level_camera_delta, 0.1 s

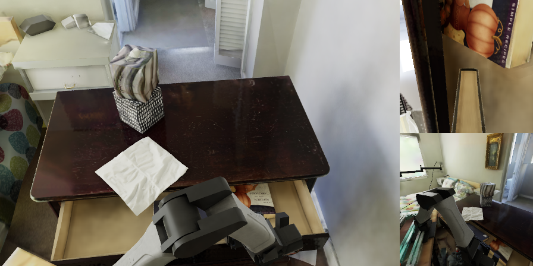R 57 859 460, -26 52 81, 5 85 -53, 23. Camera 860, 0 74 67, 100 0 0

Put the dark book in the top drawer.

R504517521498502495477
